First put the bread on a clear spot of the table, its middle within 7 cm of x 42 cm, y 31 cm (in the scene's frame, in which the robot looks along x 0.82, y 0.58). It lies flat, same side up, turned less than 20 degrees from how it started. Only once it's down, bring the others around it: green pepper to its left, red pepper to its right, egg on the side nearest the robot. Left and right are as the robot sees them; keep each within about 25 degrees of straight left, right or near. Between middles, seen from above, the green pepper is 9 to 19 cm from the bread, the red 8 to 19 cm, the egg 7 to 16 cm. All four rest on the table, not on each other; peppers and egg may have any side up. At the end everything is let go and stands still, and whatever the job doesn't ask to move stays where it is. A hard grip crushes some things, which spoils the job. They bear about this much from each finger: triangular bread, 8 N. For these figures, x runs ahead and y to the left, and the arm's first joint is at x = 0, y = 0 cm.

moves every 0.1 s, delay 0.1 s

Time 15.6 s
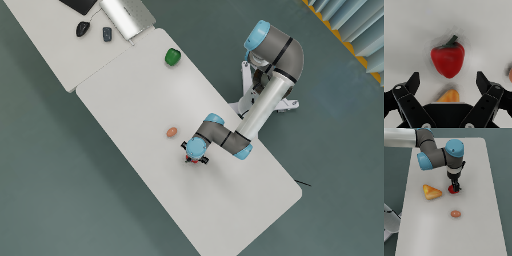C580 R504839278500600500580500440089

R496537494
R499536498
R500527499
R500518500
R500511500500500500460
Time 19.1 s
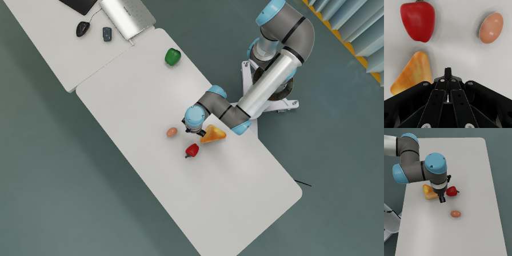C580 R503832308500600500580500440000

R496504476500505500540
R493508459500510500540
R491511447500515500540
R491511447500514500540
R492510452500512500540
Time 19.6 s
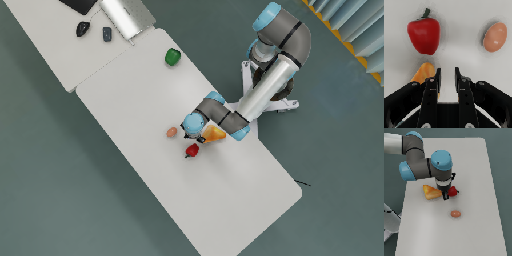C580 R502833299500600500575500434032

R494507466500507500540
R496505479500504500540
R498503489500502500540
R499502495500501500531
R500501498500501500516
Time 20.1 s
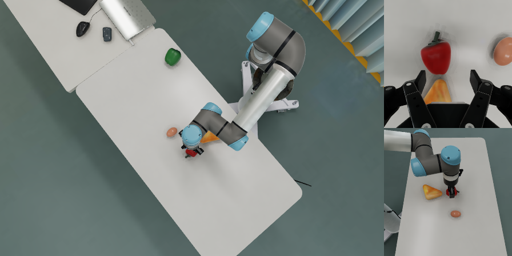C580 R500835289500600500570500428076

R500500499500500500509
R500500499500500500506
hold
hold
hold
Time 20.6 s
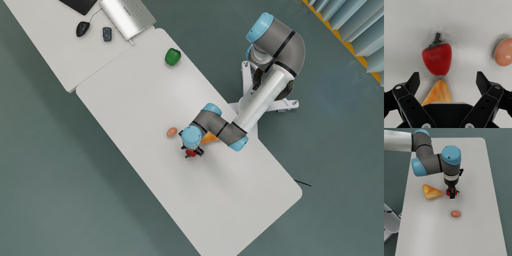C580 R500835289500600500569500428089

hold
R501502491500499500500
R501503482500498500500
R502513476500496500500
R502522473500495500500
R502529478500495500500
R501533485500496500500
R501534491
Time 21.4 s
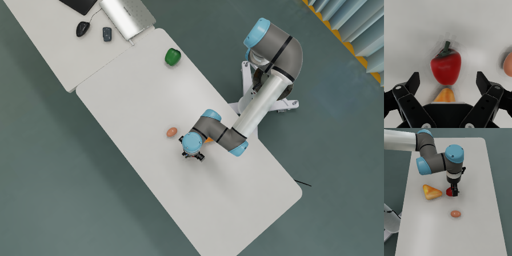C580 R500839283500600500572500431089

R501535497
R501533499
R500531500
R500523500
R500515500
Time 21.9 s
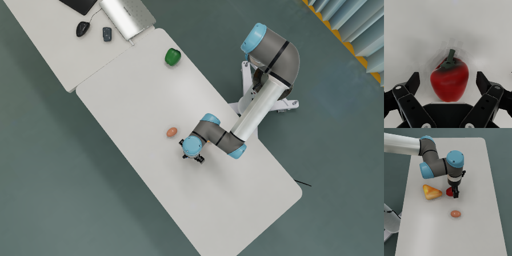C580 R501849281500600500573500432089

R500509501500500500460
R500505501500500500460
R500503501500500500460
R500502501
R500502501500500500460
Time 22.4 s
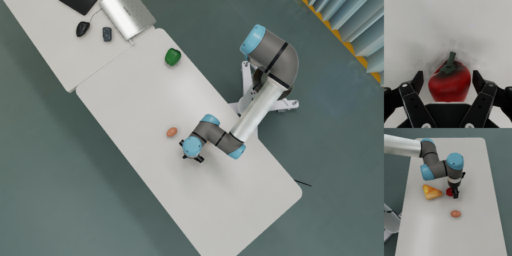C580 R500852281500600500573500432072

R500501501500500500460
R501501501500500500460
R501501501500500500460
R501501501500500500460
hold
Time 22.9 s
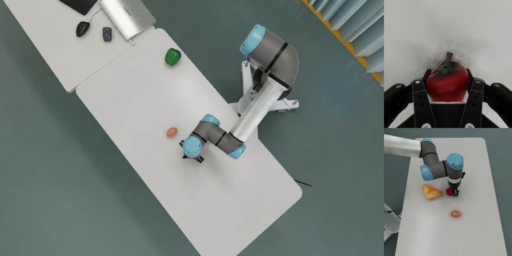C580 R500852281500600500573500432056

R501494501
R501487501
R501481501
R500476500
R500479499
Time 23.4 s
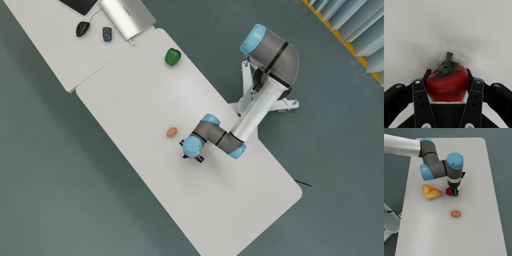C580 R501851281500600500573500432056

R500484500
R500490500
R500493500
R500495499
R499496499
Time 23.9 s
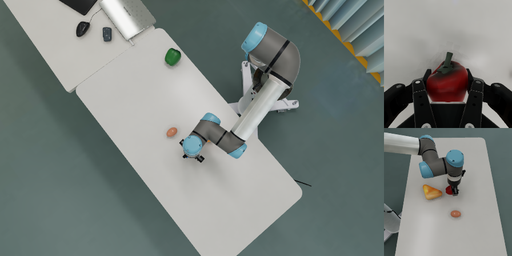C580 R501847281500600500573500432056

R499496499
R500497500
R500499500
hold
hold
